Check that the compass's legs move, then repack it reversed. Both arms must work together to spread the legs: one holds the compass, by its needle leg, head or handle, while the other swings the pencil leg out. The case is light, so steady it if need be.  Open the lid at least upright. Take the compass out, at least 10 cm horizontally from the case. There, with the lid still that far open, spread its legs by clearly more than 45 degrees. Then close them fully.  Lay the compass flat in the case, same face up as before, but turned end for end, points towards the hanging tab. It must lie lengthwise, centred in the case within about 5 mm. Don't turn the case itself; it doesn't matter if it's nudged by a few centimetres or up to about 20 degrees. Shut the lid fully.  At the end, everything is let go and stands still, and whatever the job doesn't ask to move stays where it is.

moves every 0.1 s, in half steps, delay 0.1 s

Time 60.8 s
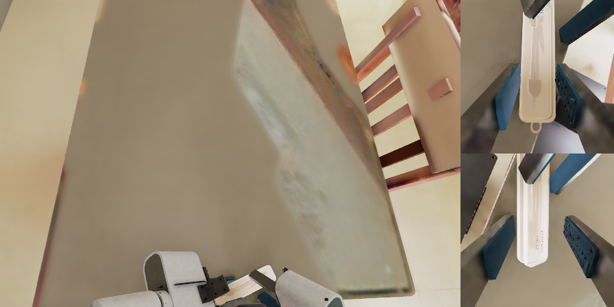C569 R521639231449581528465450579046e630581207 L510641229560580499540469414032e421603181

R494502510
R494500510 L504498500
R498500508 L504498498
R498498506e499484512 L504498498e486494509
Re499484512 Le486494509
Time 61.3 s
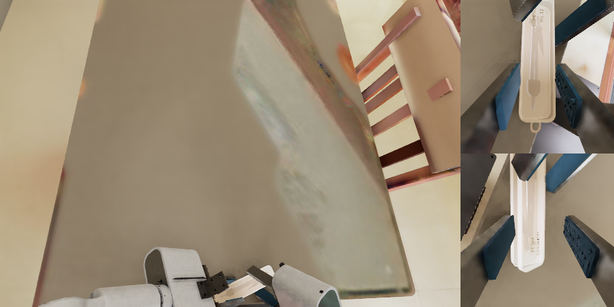C569 R520640232449582528465451580046e629581208 L510641229561579497540466415032e418601184

R500498504
hold
hold
L502500500500500500520
L500500500500500500520
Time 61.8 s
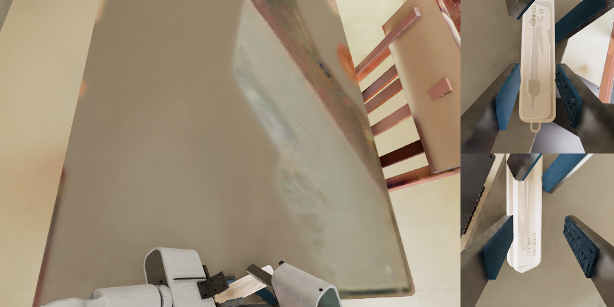C569 R520639233449581528465451579046e629579209 L510641229561579497540466415032e417601185

L500500500500500500512
hold
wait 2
L486482501
L472464503
L454448502506500502500
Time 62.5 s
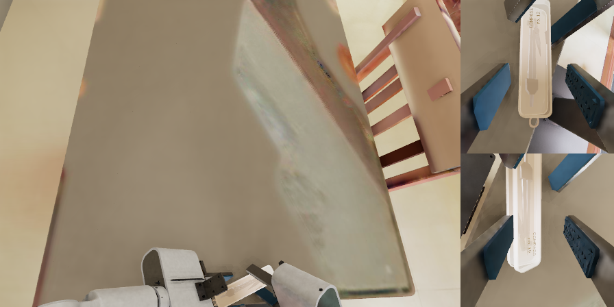C569 R520639233449581528465451579046e629579209 L509638229561579496539466415052e415600186

L440438501512500507500
R498490504500504500500 L431452521510502510500
R496478508e491476518 L426464539508502510500e454462538
R493476512e491470522 L424466546508500510500
R491478518 L422468546506502510500
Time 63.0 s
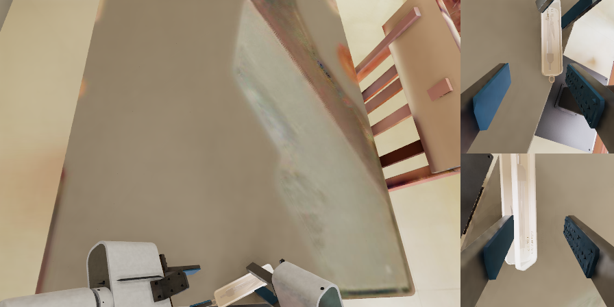C569 R519637234450581529466450580046e628576211 L492625234555583502541475412052e405594192

R491484522 L432470541506502508500
R491488524 L438472537506500508500
R489494523 L453480528504500506500
R487500525 L463484522502500506500
R500484510 L481492511
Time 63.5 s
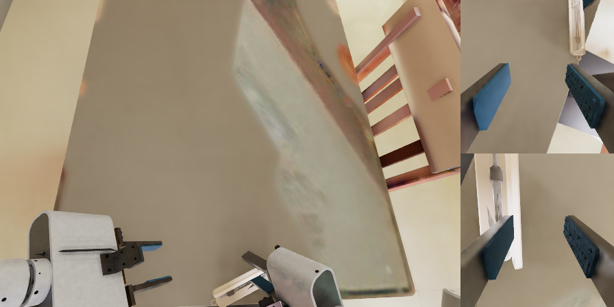C569 R517634240450582529466451580046e626573214 L476618244549587505542482411052e397586198

R510462494 L496498504
R495472478484498497500
R478488463468498496500e465474518
R462502456460496496500
R456514456458496496500
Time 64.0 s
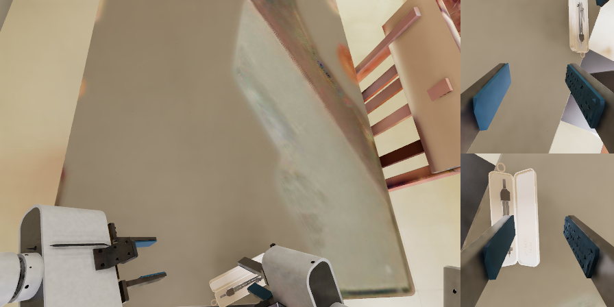C569 R514629235451586515464464586046e621568217 L474617245548587506542483411052e396584199

R454516458458498496500 Le490496502
R456516458460496496500 Le488494501
R464514464466496496500
R469510469472498497500
R483504483486498499500
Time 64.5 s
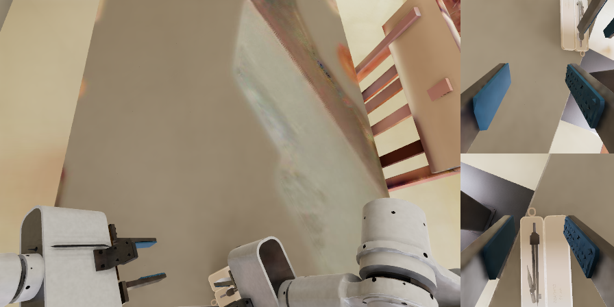C569 R504633225455587483461498592046e605569217 L474618245548588505541483411052e395584199

R496500494
hold
hold
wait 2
R500512500500500500463
R502524500500498500463
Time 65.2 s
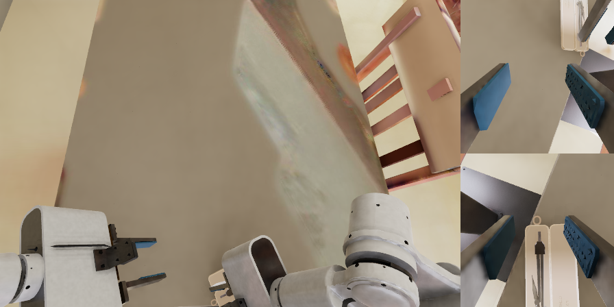C569 R502634223455587479460501591041e602570216 L474618245548588505542483411052e395584199

R502530500500498500474
R502534500500498500488
R500526498
R500520498
R500510500
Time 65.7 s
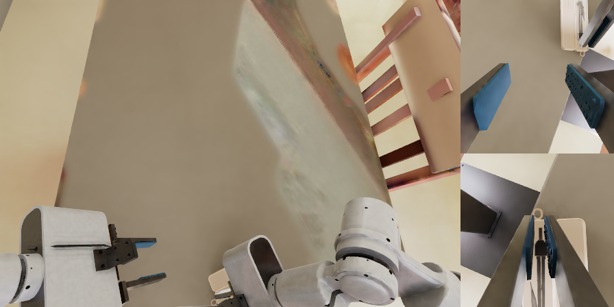C569 R503640223455586478459501591009e602573215 L474618245548588505542483411052e395584199

hold
hold
hold
R500502502
R500502504
hold
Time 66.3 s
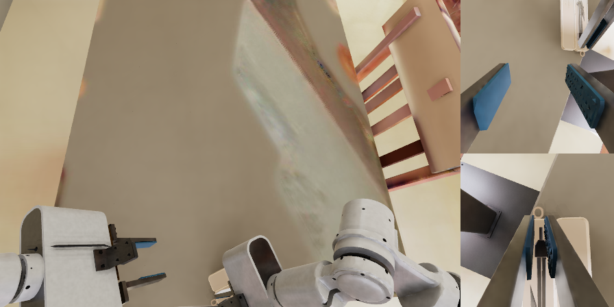C569 R503642223455586478458501591009e602574214 L474618245548588505542483411052e395584199

R500502502
hold
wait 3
R500504500
R500506498
R500506498
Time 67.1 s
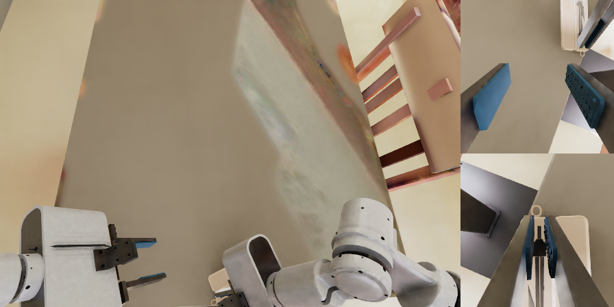C569 R503643224455586478458501591009e602574214 L474618245548588505542483411052e395584199

R500506498
R502506498
R502506500
hold
hold
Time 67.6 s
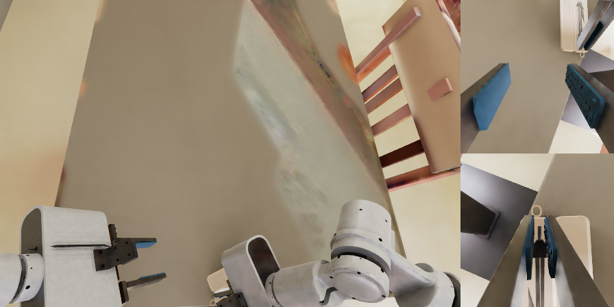C569 R502643223454586478458501591009e602574214 L474618245548588505542483411052e395584199

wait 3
R500504500
R500506500
R502506500
R502504500
R502504500
R502504500
R502504500
R504504500
R504504500
R502502500
R502502500
R504504500
R504504500
R502504500
R502504500
R504502500
R504504500
R504508500
R502508500
R502508500
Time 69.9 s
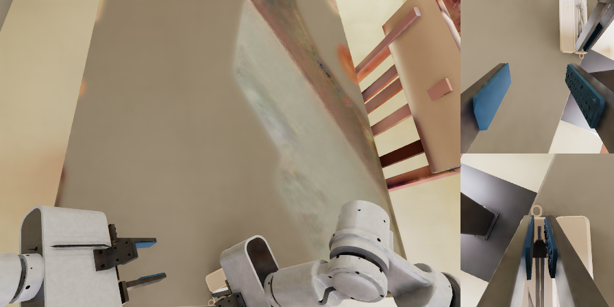C569 R501643223453586478458500591009e601575214 L474618245548588505542483411052e395584199

R504508500
R502508500
R502508500
R504508500
R504506500
R502506500
R502506500
R504508500
R504508500
R504506500
R504506500
R502506500
R504508500
R504508500500500498491
R502506500500500498491
R508512498
R510510496
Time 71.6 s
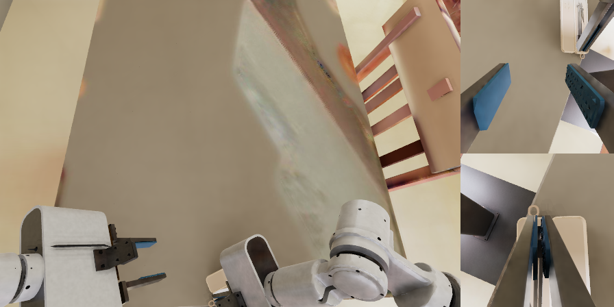C569 R501643224453586478458500591003e601575214 L474618245548588505542483411052e395584199

R506502498
R504502500
R504502500
R504504498
R504504500
R504502500
R504502500
R504504500
R504504500
hold
R502502500
R502502500
R504504498
R504504498
R502502500
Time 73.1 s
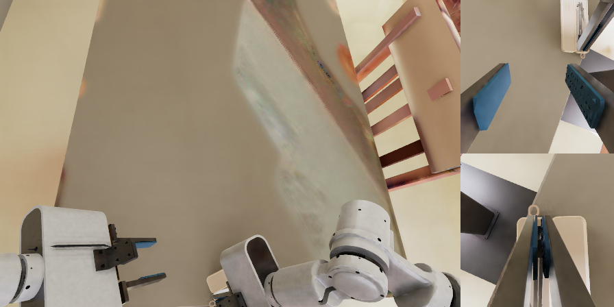C569 R501643223454586478458500591003e601575214 L474618245548588505542483411052e395584199

R504502500
R504498498500500498514
R504492494500500498507
R504496496
hold
hold
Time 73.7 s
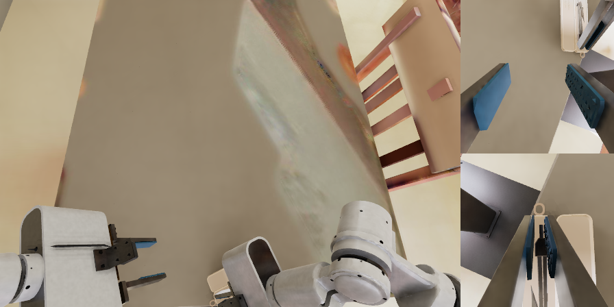C569 R503643223455587478458501591009e602574214 L474618245548588505542483411052e395584199

hold
hold
hold
R498500502
R496502502
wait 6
R500502500
R498504500
R498504500
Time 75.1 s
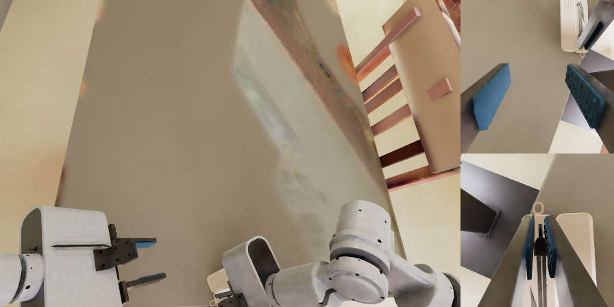C569 R503644223455587478458501591009e601574214 L474618245548588505542483411052e395584199

hold
hold
hold
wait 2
R500500500500500500491
R500502500500500500491
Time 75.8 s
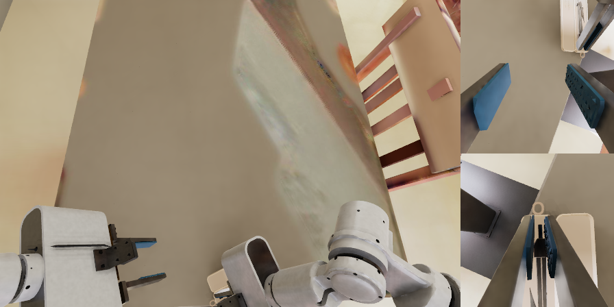C569 R503644223455587478458501591006e601574214 L474618245548588505542483411052e395583200

hold
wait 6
R500480500 L509496516510506502495
R500460500 L518494535520512505495
R504436504500504502498 L533490554531520512493
R506414510500506504498 L547486566541526516493
